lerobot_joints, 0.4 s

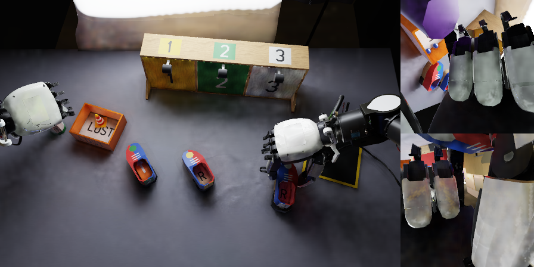R joints -37 -78 102 -89 74 14, 373 -142 26, -77 16 -61, -20 -98 -1, 43, tips 39 105 69, 43 38 75, 22 73 5, 37 71 -9, 48 71 -25. L joints 77 -51 95 28 -67 58, 496 412 88, -1 -1 -100, 53 -85 1, 50, tips 44 -110 72, 44 -34 75, 22 -72 11, 34 -72 -3, 47 -70 -18. Camera 173 51 726, 40 1 -92, 2 -100 0
{"right_j1.pos": -37.4, "right_j2.pos": -77.6, "right_j3.pos": 102.3, "right_j4.pos": -88.6, "right_j5.pos": 73.7, "right_j6.pos": 14.4, "right_grip.pos": 46, "right_thumb_x.pos": 39.3, "right_thumb_y.pos": 104.7, "right_thumb_z.pos": 68.9, "right_index_x.pos": 42.8, "right_index_y.pos": 37.5, "right_index_z.pos": 74.5, "right_middle_x.pos": 22.1, "right_middle_y.pos": 73.4, "right_middle_z.pos": 4.7, "right_ring_x.pos": 36.9, "right_ring_y.pos": 71.4, "right_ring_z.pos": -8.9, "right_little_x.pos": 48.3, "right_little_y.pos": 70.6, "right_little_z.pos": -25.5, "left_j1.pos": 76.7, "left_j2.pos": -51.1, "left_j3.pos": 95.2, "left_j4.pos": 27.6, "left_j5.pos": -66.8, "left_j6.pos": 58.2, "left_grip.pos": 53, "left_thumb_x.pos": 43.6, "left_thumb_y.pos": -109.6, "left_thumb_z.pos": 72.2, "left_index_x.pos": 43.5, "left_index_y.pos": -34.2, "left_index_z.pos": 75.3, "left_middle_x.pos": 21.9, "left_middle_y.pos": -72.2, "left_middle_z.pos": 10.8, "left_ring_x.pos": 34.3, "left_ring_y.pos": -71.6, "left_ring_z.pos": -3.3, "left_little_x.pos": 47.0, "left_little_y.pos": -70.1, "left_little_z.pos": -18.3}

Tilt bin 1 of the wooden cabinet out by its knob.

{"right_j1.pos": -36.5, "right_j2.pos": -74.8, "right_j3.pos": 97.5, "right_j4.pos": -89.6, "right_j5.pos": 70.6, "right_j6.pos": 12.4, "right_grip.pos": 26, "right_thumb_x.pos": 39.2, "right_thumb_y.pos": 104.8, "right_thumb_z.pos": 68.9, "right_index_x.pos": 42.8, "right_index_y.pos": 37.5, "right_index_z.pos": 74.5, "right_middle_x.pos": 22.1, "right_middle_y.pos": 73.4, "right_middle_z.pos": 4.7, "right_ring_x.pos": 36.8, "right_ring_y.pos": 71.4, "right_ring_z.pos": -9.0, "right_little_x.pos": 48.3, "right_little_y.pos": 70.6, "right_little_z.pos": -25.4, "left_j1.pos": 75.4, "left_j2.pos": -49.1, "left_j3.pos": 94.3, "left_j4.pos": 29.1, "left_j5.pos": -66.6, "left_j6.pos": 56.5, "left_grip.pos": 60, "left_thumb_x.pos": 43.6, "left_thumb_y.pos": -109.5, "left_thumb_z.pos": 72.2, "left_index_x.pos": 43.5, "left_index_y.pos": -34.1, "left_index_z.pos": 75.3, "left_middle_x.pos": 21.9, "left_middle_y.pos": -72.2, "left_middle_z.pos": 10.8, "left_ring_x.pos": 34.3, "left_ring_y.pos": -71.6, "left_ring_z.pos": -3.3, "left_little_x.pos": 47.0, "left_little_y.pos": -70.1, "left_little_z.pos": -18.2}
